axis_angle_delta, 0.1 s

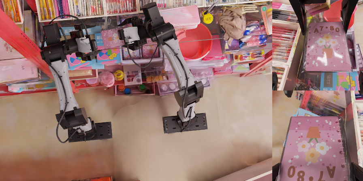R 363 27 304, 13 79 -60, 92 13 38, 81. L 350 138 333, 34 -83 -45, -90 -13 -43, 98. Camera -99 16 1636, 17 -2 -99, -9 -100 0

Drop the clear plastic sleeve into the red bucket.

right position: 0.6 0.4 0.4; rotation: 0.60 -0.73 0.32 1.9; gripper: 6.6
left position: -0.3 -0.4 0.3; rotation: -0.83 0.24 -0.51 2.0
